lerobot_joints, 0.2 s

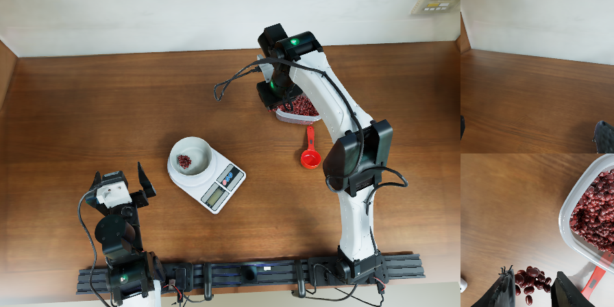R joints 21 128 126 -81 0 2, 434 -83 150, 12 4 -99, 34 -94 0, 21. L joints 15 3 5 -7 0 1, 236 308 186, 96 25 -11, 25 -97 0, 95. Camera -15 51 864, 39 -1 -92, -4 -100 0
{"right_j1.pos": 21.0, "right_j2.pos": 127.8, "right_j3.pos": 125.7, "right_j4.pos": -80.7, "right_j5.pos": 0.2, "right_j6.pos": 1.7, "right_grip.pos": 22, "left_j1.pos": 15.0, "left_j2.pos": 3.3, "left_j3.pos": 4.5, "left_j4.pos": -7.0, "left_j5.pos": 0.5, "left_j6.pos": 1.5, "left_grip.pos": 100}

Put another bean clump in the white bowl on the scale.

{"right_j1.pos": 25.1, "right_j2.pos": 127.2, "right_j3.pos": 123.8, "right_j4.pos": -81.6, "right_j5.pos": 0.6, "right_j6.pos": 2.7, "right_grip.pos": 20, "left_j1.pos": 15.0, "left_j2.pos": 3.3, "left_j3.pos": 4.5, "left_j4.pos": -7.0, "left_j5.pos": 0.5, "left_j6.pos": 1.5, "left_grip.pos": 100}
